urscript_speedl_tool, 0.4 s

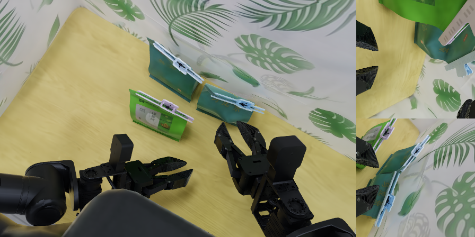R 114 725 111, -24 63 74, 97 23 11, 32. L 21 873 24, 84 50 21, 51 -60 -61, 29. Camera 987, 0 98 17, 100 0 0

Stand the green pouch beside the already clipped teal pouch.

speedl(in_tool([-0.074, 0.074, -0.068, -0.15, -0.02, 0.32]), a=5) # right
rq_move(167) # right
speedl(in_tool([0.000, 0.000, 0.000, 0.00, 0.00, 0.00]), a=5) # left
rq_move(174) # left
